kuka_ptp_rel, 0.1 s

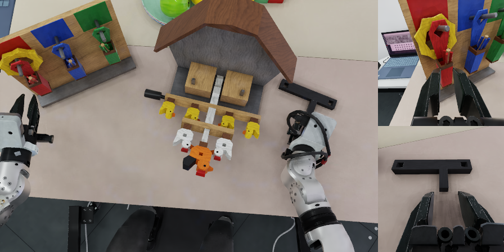R joints -30 -64 39 10 82 5 -33, 366 -307 24, 81 -28 -51, -33 -95 0, 32. L joints -52 110 -79 -29 -87 -27 29, 328 271 170, 98 7 -18, 5 -99 -11, 16. Camera 141 -49 820, 24 2 -97, 7 -100 0

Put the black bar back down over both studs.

R: PTP_REL {A1 0.02, A2 0.03, A3 -0.07, A4 0.01, A5 -0.04, A6 0.03, A7 0.00}
R: GRIP(33.2)
L: GRIP(16.6)
